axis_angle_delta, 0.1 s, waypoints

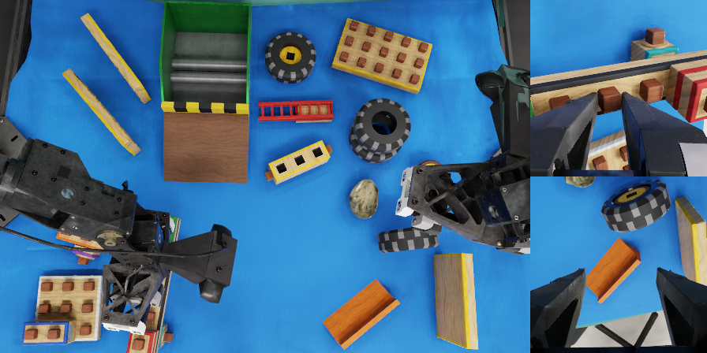R -80 -201 220, -1 -1 -100, -24 -97 1, 46. L -169 157 76, -41 1 -91, -91 11 40, 15. Camera -134 11 681, 21 -2 -98, 1 -100 2

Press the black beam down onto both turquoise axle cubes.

right position: 0.0 0.1 0.0; rotation: 0.06 0.26 0.96 0.6; gripper: 4.6
left position: 0.0 0.1 -0.2; rotation: -0.30 0.11 0.95 0.2; gripper: 0.0
